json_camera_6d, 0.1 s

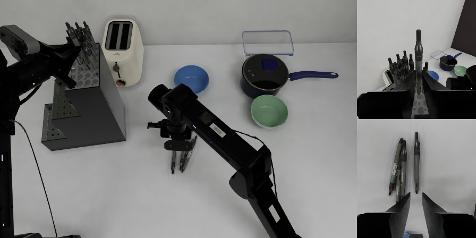R -9 57 905, -3 44 90, -100 -8 0, 21. L -230 -156 620, 61 -58 54, 78 55 -29, 9. Camera 902, -1 -44 -90
{"right": {"position": [-0.009, 0.057, 0.905], "rotation": [-0.077, 0.895, -0.440, -0.996, -0.085, 0.003], "gripper": 0.021}, "left": {"position": [-0.230, -0.156, 0.620], "rotation": [0.135, -0.599, -0.789, 0.781, 0.554, -0.287], "gripper": 0.009}}

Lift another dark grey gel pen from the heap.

{"right": {"position": [-0.010, 0.064, 0.915], "rotation": [-0.071, 0.895, -0.440, -0.997, -0.079, 0.000], "gripper": 0.022}, "left": {"position": [-0.231, -0.153, 0.624], "rotation": [0.134, -0.599, -0.789, 0.782, 0.553, -0.288], "gripper": 0.000}}
